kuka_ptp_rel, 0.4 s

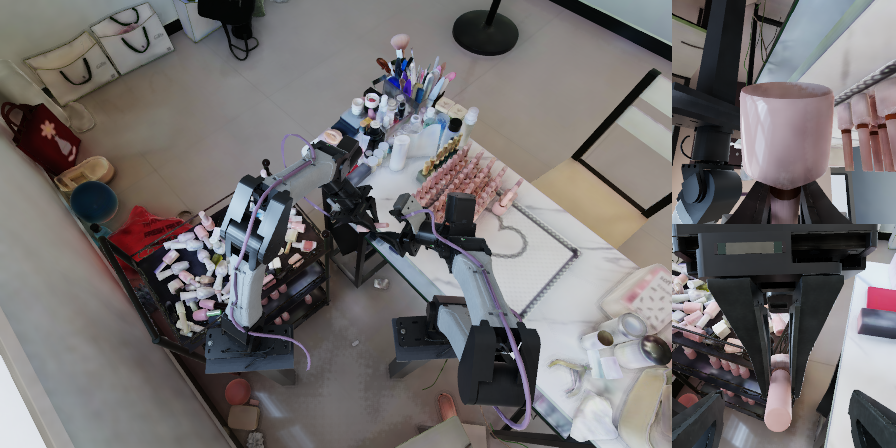R joints -7 52 23 -18 -54 -39, 231 -120 258, 49 75 -43, 83 -56 -3, 64. L joints -35 116 88 -61 46 -95, 246 -89 230, -39 -60 -70, 85 -52 -3, 14. Camera -176 21 1067, 46 -2 -89, -6 -100 -1

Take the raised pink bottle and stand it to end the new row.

R: PTP_REL {A1 -0.32, A2 0.63, A3 -0.13, A4 0.03, A5 -0.53, A6 -0.25}
L: PTP_REL {A1 -0.03, A2 0.20, A3 0.30, A4 -0.38, A5 0.02, A6 0.00}
L: GRIP(0.0)
